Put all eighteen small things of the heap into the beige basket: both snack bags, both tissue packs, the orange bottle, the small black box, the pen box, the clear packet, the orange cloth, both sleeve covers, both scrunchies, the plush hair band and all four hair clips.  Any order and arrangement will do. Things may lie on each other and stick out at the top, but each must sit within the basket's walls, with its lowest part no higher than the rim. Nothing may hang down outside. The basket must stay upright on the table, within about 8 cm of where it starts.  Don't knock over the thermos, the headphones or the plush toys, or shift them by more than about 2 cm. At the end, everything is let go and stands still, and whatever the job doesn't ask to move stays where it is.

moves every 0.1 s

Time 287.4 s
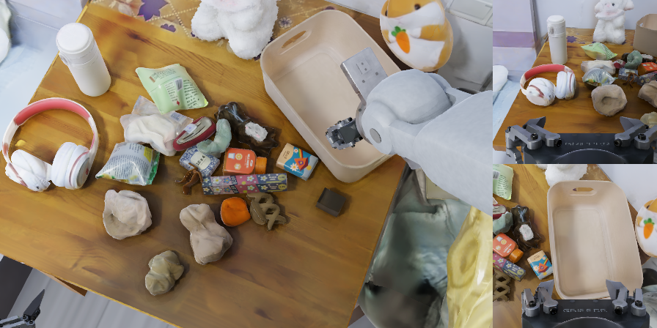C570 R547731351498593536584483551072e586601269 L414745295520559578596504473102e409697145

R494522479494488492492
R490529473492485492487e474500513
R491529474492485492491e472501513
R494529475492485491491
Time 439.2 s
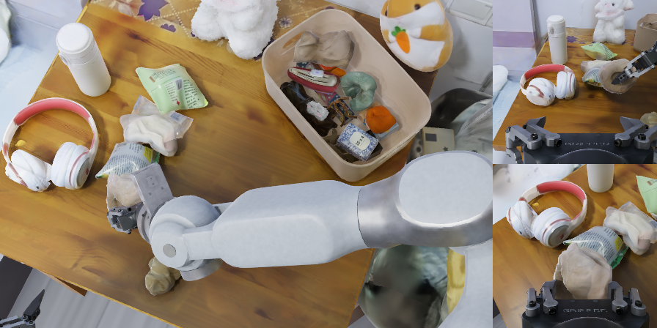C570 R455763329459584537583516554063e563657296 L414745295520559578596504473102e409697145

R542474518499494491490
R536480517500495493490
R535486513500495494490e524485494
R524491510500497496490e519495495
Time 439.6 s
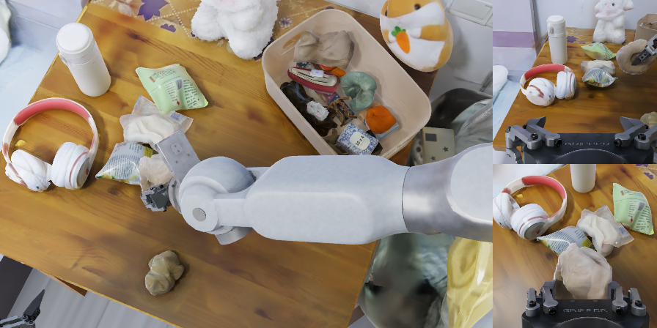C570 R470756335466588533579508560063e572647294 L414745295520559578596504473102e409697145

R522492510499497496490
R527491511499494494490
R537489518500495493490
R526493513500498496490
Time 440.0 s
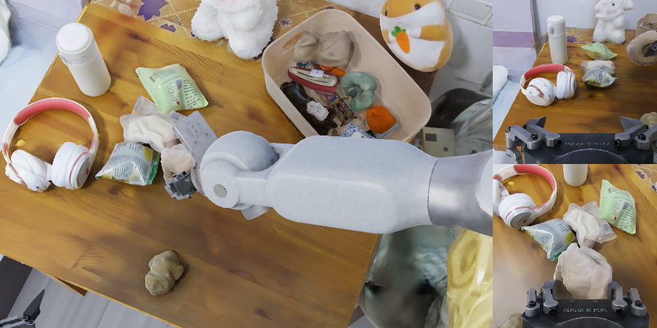C570 R479753338470591529575504566063e577643292 L414745295520559578596504473102e409697145

R525494511499497496490
R530495511498494494490
R538492518499495493490e502471493
R526495513500497496490e495472495
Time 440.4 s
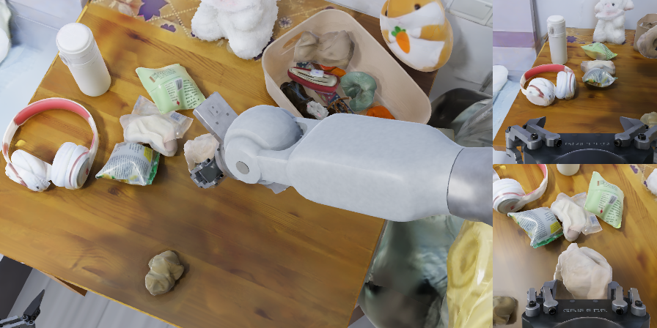C570 R490751342474593525570500571063e579636290 L414745295520559578596504473102e409697145

R527495513500496494490
R531497511498494493490
R537494517499494493490
R526496513500497496490e489476495
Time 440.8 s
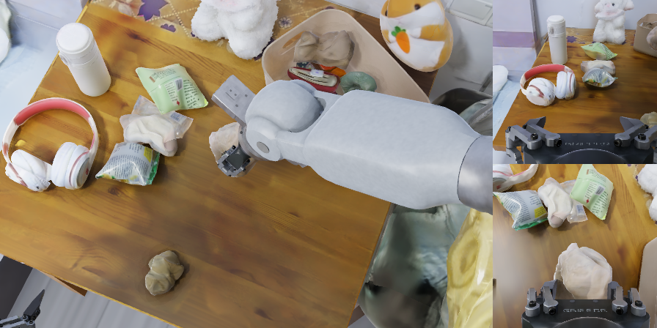C570 R500750346480596521563496577063e579630288 L414745295520559578596504473102e409697145

R526497512499497496490e483472495
R532496512498493493490
R540495518498493492490
R525497512499497495490e488486497
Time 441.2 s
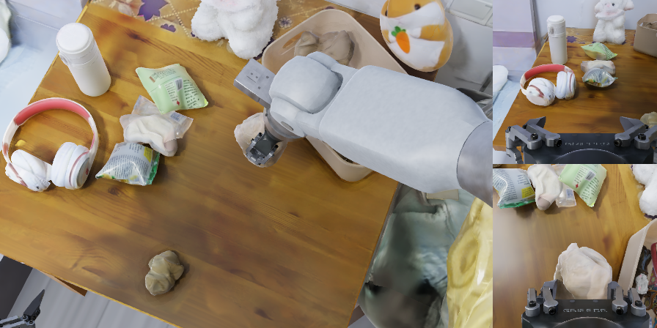C570 R513749351486598517556494582063e574622287 L414745295520559578596504473102e409697145

R525498512499497496490e484485497
R530498511498493494490
R541497518498494493490
R525497512499497496490
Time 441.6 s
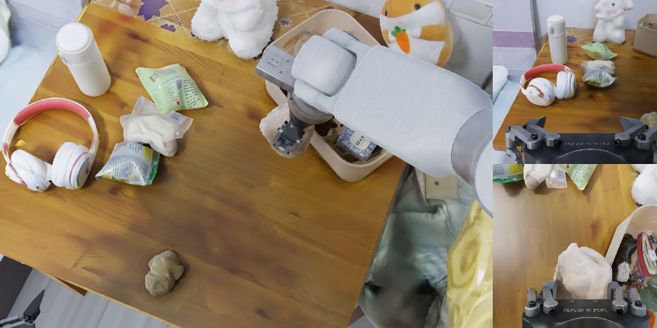C570 R524748355492599513549493587063e570619286 L414745295520559578596504473102e409697145

R524498511499496496490e489496500
R529499511497493495490e487497501
R539498517498493493490
R525499513499497496490
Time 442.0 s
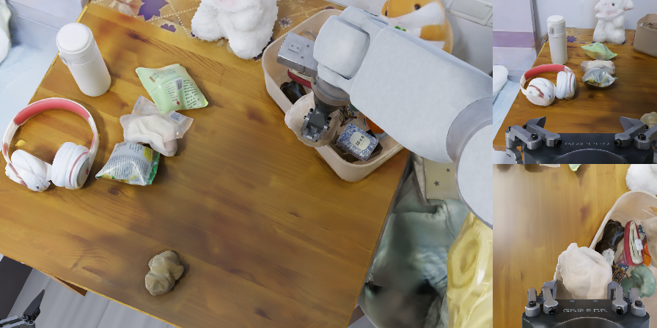C570 R535747359497600509541493591063e567619287 L414745295520559578596504473102e409697145

R524502510498497497490
R529503510497494496490
R538502515497494494490
R525501511498497496490
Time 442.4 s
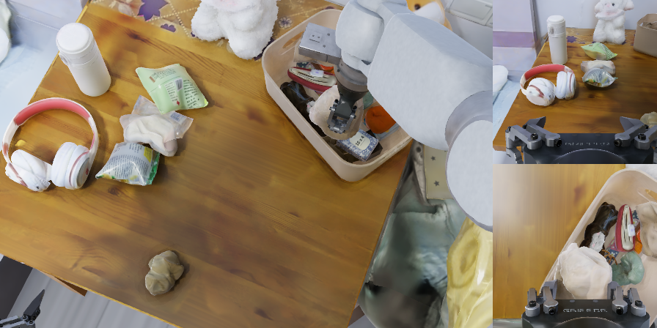C570 R546748363503600505533495594062e565622289 L414745295520559578596504473102e409697145

R524503511498497497490
R529506511497494496490e506518506
R537508514497494495490e508523507
R522506510499498499490
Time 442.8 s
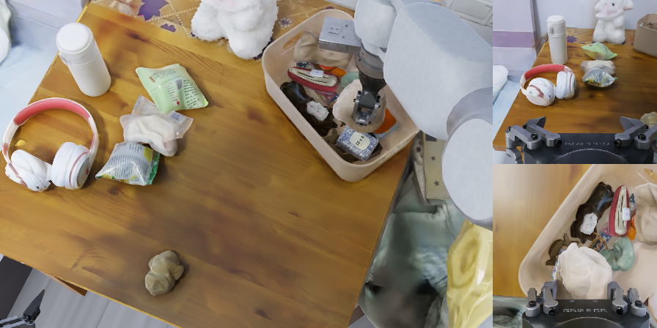C570 R557750367508600501526497597062e566629291 L414745295520559578596504473102e409697145

R521510510499498498490
R526516509497495497490
R530520510497495496490
R521513508498498497490e506525504
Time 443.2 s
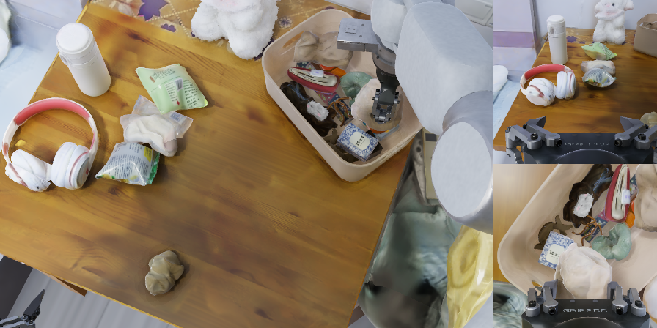C570 R566756370512599498520499598062e566637293 L414745295520559578596504473102e409697145

R511513505e508521503
R502516503500500501490
R504518500
R504515501
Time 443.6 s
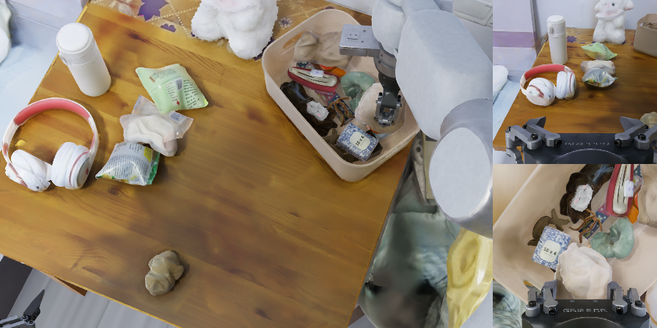C570 R568762371512599498519500598062e567644294 L414745295520559578596504473102e409697145

R503511501500499500490
R502508501
R502507501e505512500
R503508501e506514500
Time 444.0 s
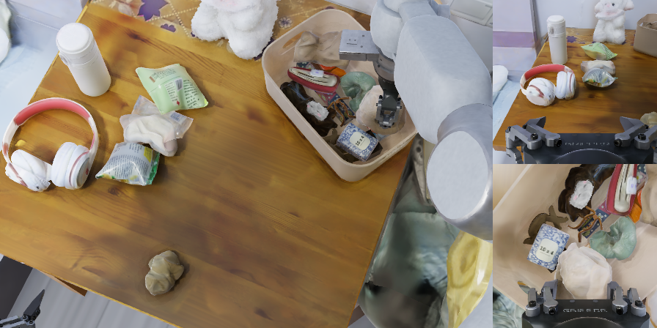C570 R569765372513599498517499598062e568648295 L414745295520559578596504473102e409697145

R501508499499501501490
R503508499
R502505500
R501503499
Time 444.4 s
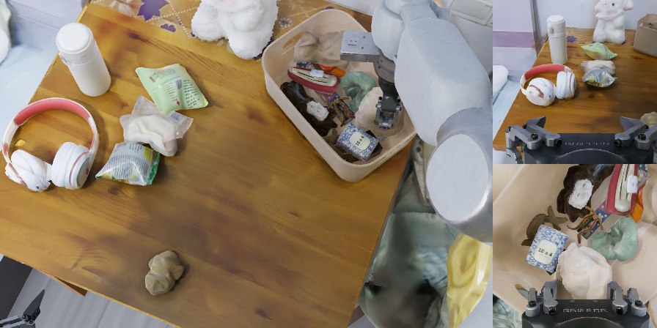C570 R569767372513599498518500598062e568651295 L414745295520559578596504473102e409697145

R501502499
R501502499
R501502499
R501502498
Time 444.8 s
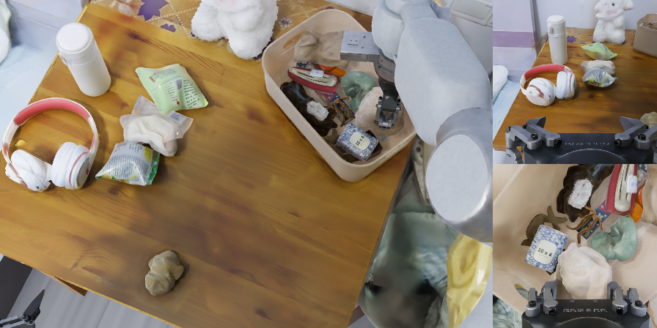C570 R569767372513599498518500598062e568651295 L414745295520559578596504473102e409697145

R501502498
R501502498
R501501498500499499528
R501501498500499499528
R501501498499500500525
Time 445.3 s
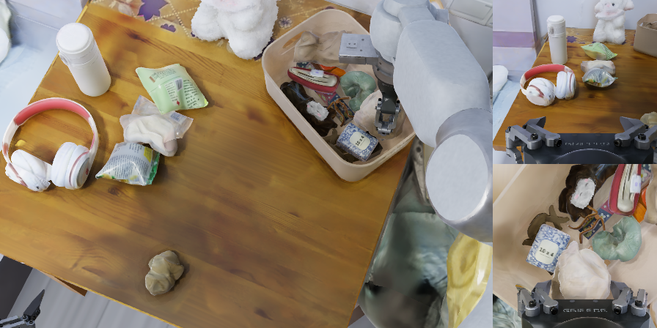C570 R569768372513599498517500598080e568651295 L414745295520559578596504473102e409697145

R501499501500501500509
hold
hold
hold
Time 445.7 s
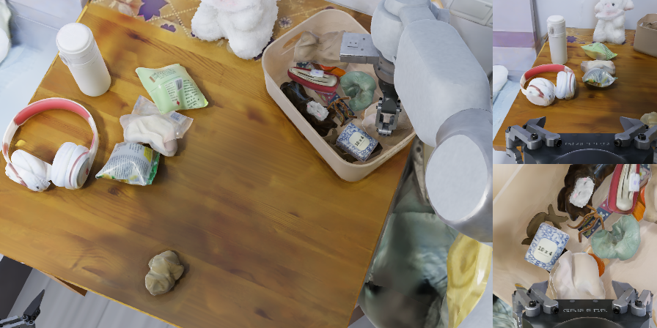C570 R570768372513599498518500598089e568651295 L414745295520559578596504473102e409697145

hold
R497486499500499500500
R494471498
R485469492499495501500
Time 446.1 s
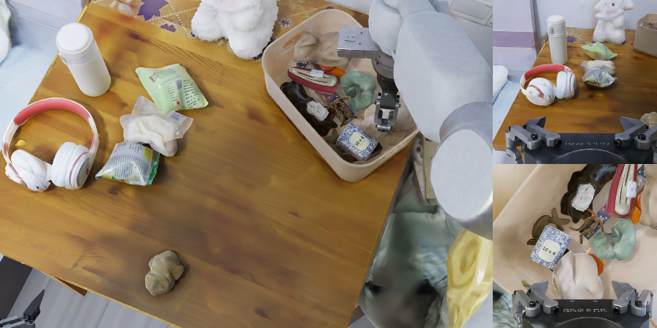C570 R567761371513599498516500599089e569645294 L414745295520559578596504473102e409697145

R478477484499492502500
R473484479498490502500
R484490486499494501500e511488495
R482495486499494501500e512492496
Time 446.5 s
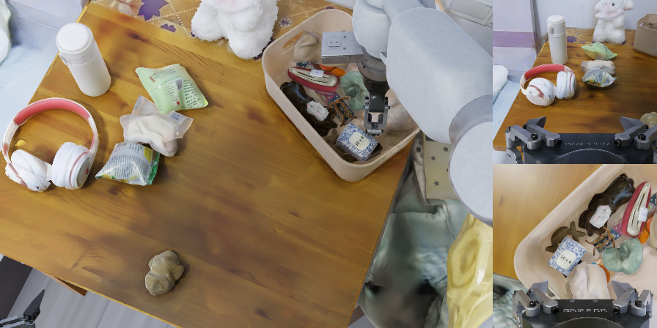C570 R560755366513599498505501600089e570636292 L414745295520559578596504473102e409697145

R474499479498492503500
R467498476498489503500
R480498485499493501500
R481500485499493501500
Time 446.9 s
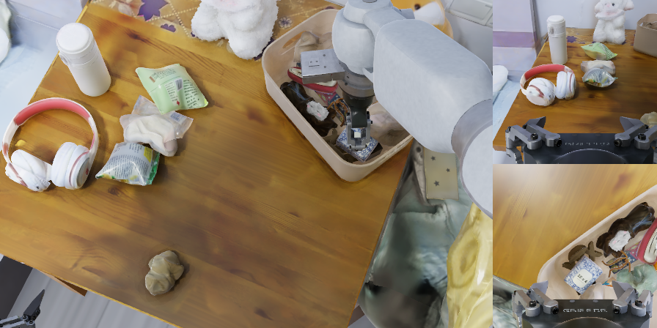C570 R550754359510599497494503600089e572632291 L414745295520559578596504473102e409697145

R475501481500490502500e508496497
R468501476499488502500e509497497
R478501483499493502500
R479502484499492502500
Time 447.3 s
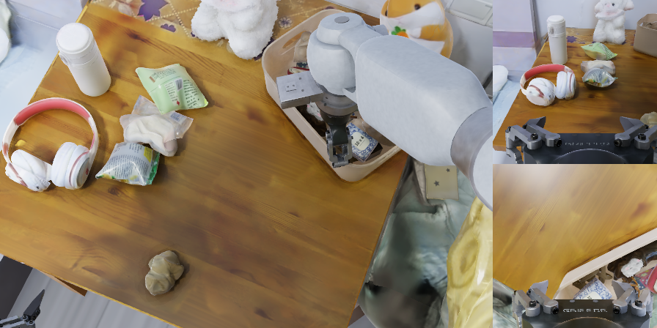C570 R541755353509600498482504598089e574631290 L414745295520559578596504473102e409697145

R476503482499489502500
R470504476499487503500
R468504476499487503496e504503500
R469505475499487502500e504506501
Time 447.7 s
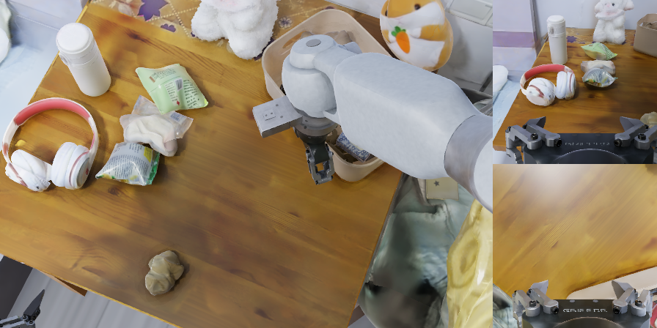C570 R532756346507600498466504594088e573630290 L414745295520559578596504473102e409697145

R469506476499488503500
R471506476499488503500
R470506476499487502500
R470506477500487502500
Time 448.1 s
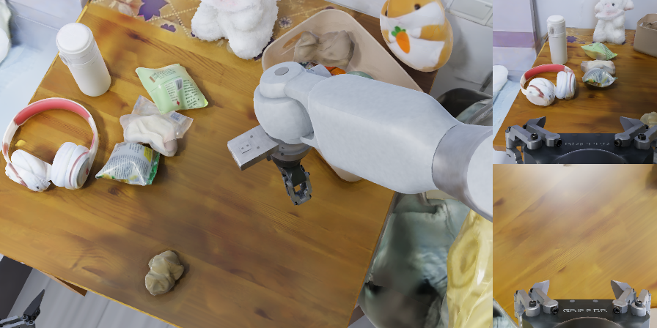C570 R520759337504600498450504587085e572630290 L414745295520559578596504473102e409697145

R470506477500487503500e500511503
R471506477500487503500e502514504
R470507475499488503500
R470507476499488502495
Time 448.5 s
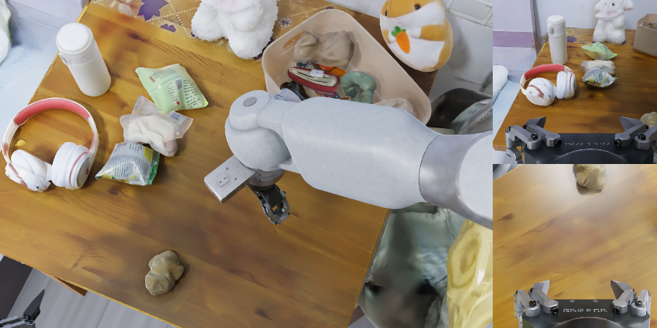C570 R508761328501600499434501575085e571634292 L414745295520559578596504473102e409697145

R469507476500487502495
R469507476500487503500e495516505
R480504484499492502500e504519503
R480505483499494502500
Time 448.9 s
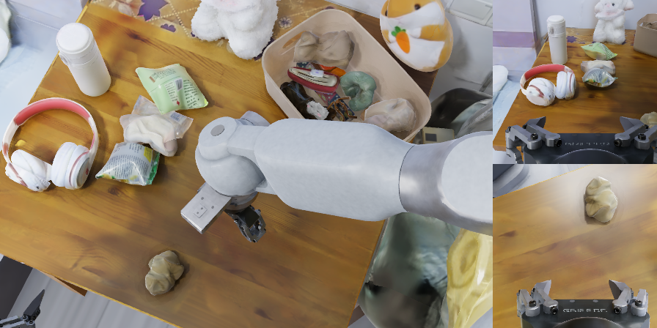C570 R498764320499600499424500565081e568638293 L414745295520559578596504473102e409697145

R476505483501491502500
R469507475500488502500
R479505482500492502500e498518503
R480505484500493502500e501522503
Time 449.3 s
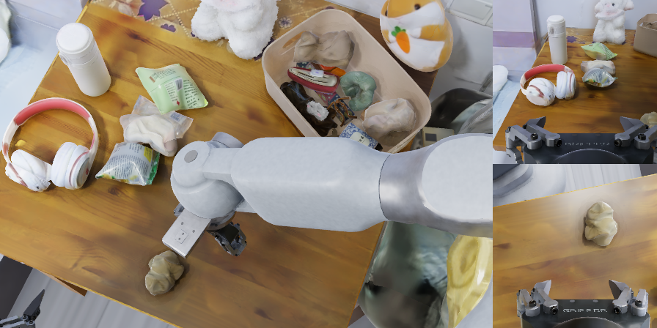C570 R489766314497600500416497554081e564642295 L414745295520559578596504473102e409697145

R475506480499492503500
R471506477500491502500
R479504483500493501500
R483505487500495501500e496517502
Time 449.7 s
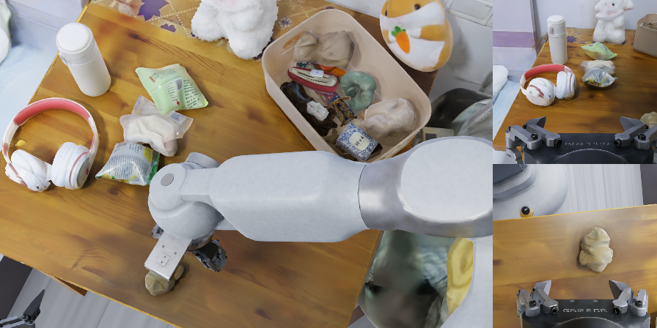C570 R480768307495600500411496545081e560646296 L414745295520559578596504473102e409697145

R485505490501496501500e499520502
R484506487500497502500
R488504490500497501500
R490503492500497501500
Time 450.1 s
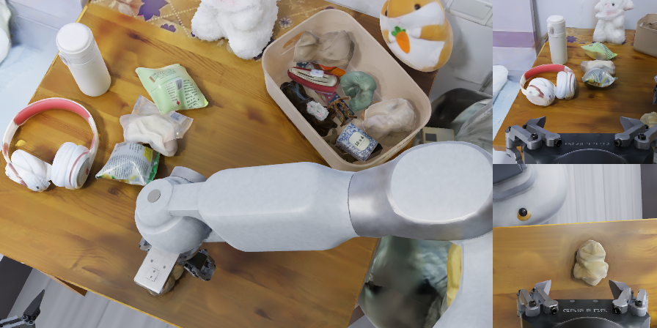C570 R476770304494600500409494541081e559651296 L414745295520559578596504473102e409697145

R492502495e499511500
R492502495500498501500e500513500
R492502494
R494502496500498501500
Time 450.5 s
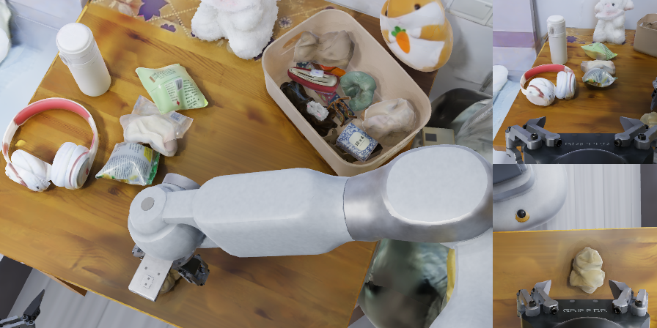C570 R473771302493600500408494538081e558655296 L414745295520559578596504473102e409697145

R494502497
R496501498
R498501499
hold
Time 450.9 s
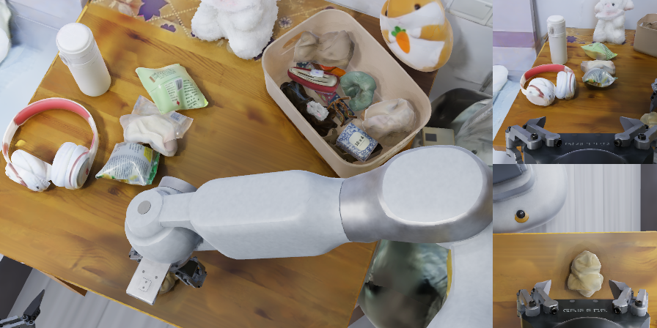C570 R471771301493600500407493537081e557656296 L414745295520559578596504473102e409697145

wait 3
R496509504501500503500
R493518508502500506500
R499515504501500504500
R502514502
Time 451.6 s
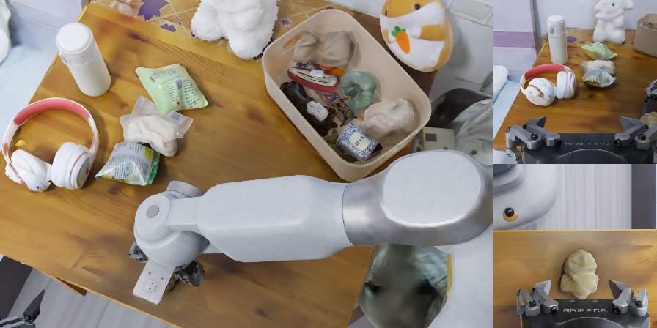C570 R469776303487599502408487536081e558659296 L414745295520559578596504473102e409697145

R499514501
R500515499
R499512499
R499510500
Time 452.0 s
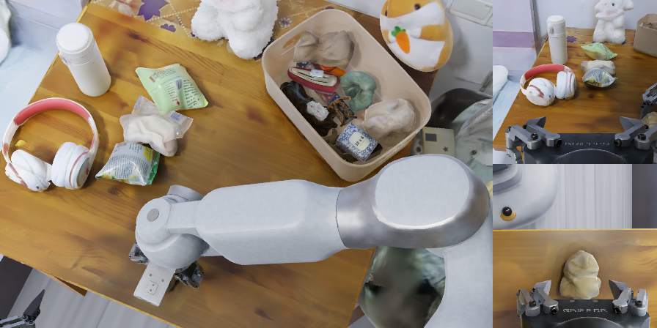C570 R469781303487599502408487536081e557662296 L414745295520559578596504473102e409697145

R499509500
R500508499
R499508499
R499507499
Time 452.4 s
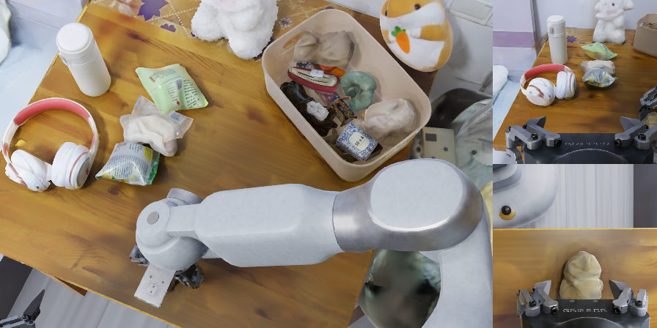C570 R468784303487599502408487536081e556665296 L414745295520559578596504473102e409697145

R499504499
R499501499500500500460
R499500500500500500460
R500500499500500500460
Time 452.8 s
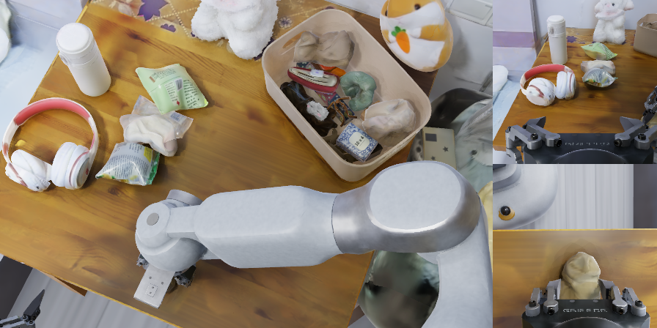C570 R468785303487599502408487536051e556667296 L414745295520559578596504473102e409697145

R500500500500500500460
R500500499499500499460
R500500499499500499460
R499500500500500500460
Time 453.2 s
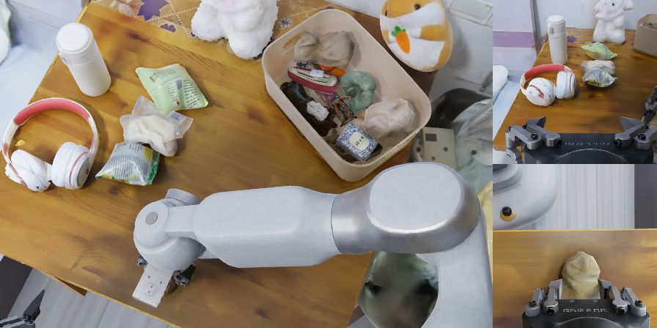C570 R468785303487599502408488537049e556668295 L414745295520559578596504473102e409697145

hold
hold
hold
hold
hold
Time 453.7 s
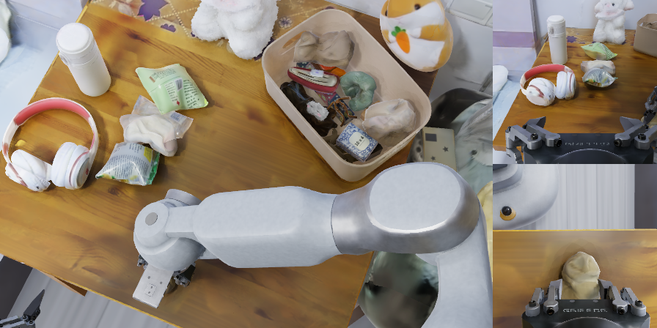C570 R468785303488599502408488536049e557667295 L414745295520559578596504473102e409697145

hold
R502486502
R505471504500501500490
R517463519501504500490
R529464530502505499490
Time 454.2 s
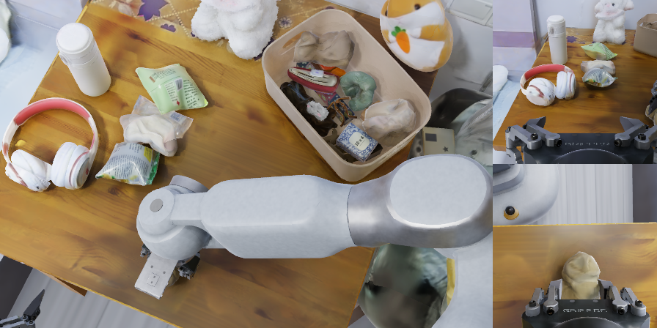C570 R471776305488599502408488538049e560662296 L414745295520559578596504473102e409697145

R532473532502505499490e523470498
R526480527501504499490e517475498
R527485525501504498490
R519491518501503499490
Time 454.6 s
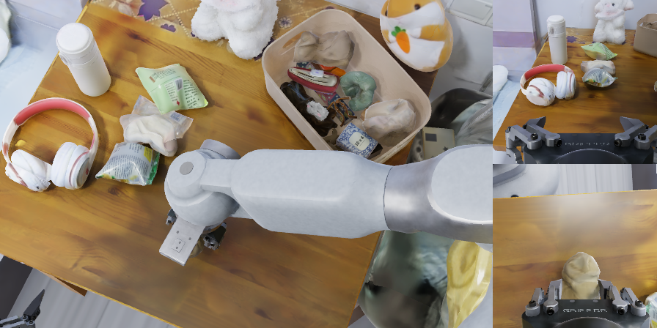C570 R483767317490599504411489544049e569652295 L414745295520559578596504473102e409697145

R519492518501503499490
R523491520501504499490
R528488528501506499490
R520492519501504499490
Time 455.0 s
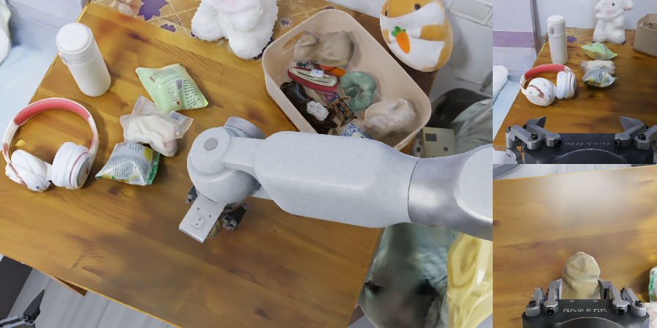C570 R491763324492599506413490548049e574650293 L414745295520559578596504473102e409697145

R519492519501503499490
R523492521501504498490
R529490528502506498490
R519493519501504499490
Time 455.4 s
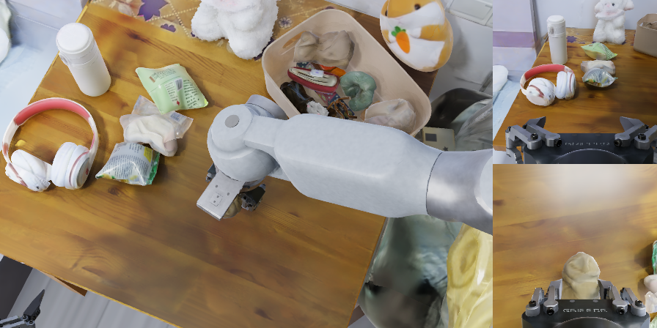C570 R499760332494600508415491552049e578647292 L414745295520559578596504473102e409697145

R520493518501503499490
R524492521501504499490
R530491528502506499490
R520494520501504499490
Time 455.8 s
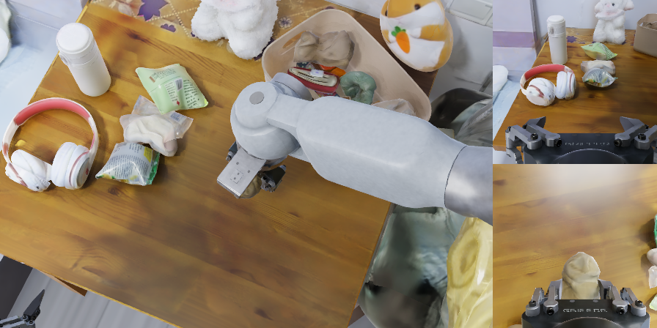C570 R507758339495599510418491556048e581645291 L414745295520559578596504473102e409697145

R520494518501504499490
R523493522501504499490
R530491528502506499490
R521494519502504499490
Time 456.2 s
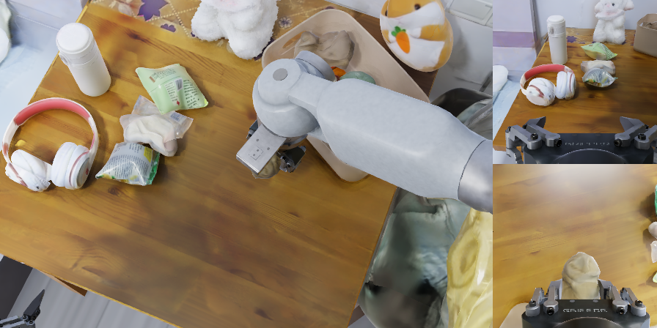C570 R516755348498599512421491561048e584644290 L414745295520559578596504473102e409697145

R520495518501504499490
R523494521501504499490
R530492528502506499490
R522495519501504499490
